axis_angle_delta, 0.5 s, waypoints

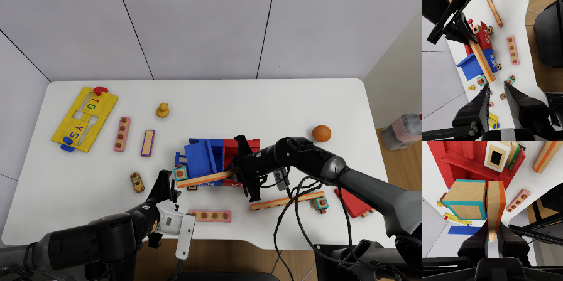R 219 -19 154, 4 55 -83, -96 -20 -17, 15. L 136 117 220, 43 -26 -87, -86 18 -48, 30. Camera 12 8 854, 40 3 -92, 0 -100 -4

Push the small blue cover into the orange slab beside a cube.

right position: 0.3 -1.5 -2.0; rotation: -0.07 0.53 -0.84 15.6; gripper: 0.0
left position: 0.0 0.0 0.0; gripper: 3.0
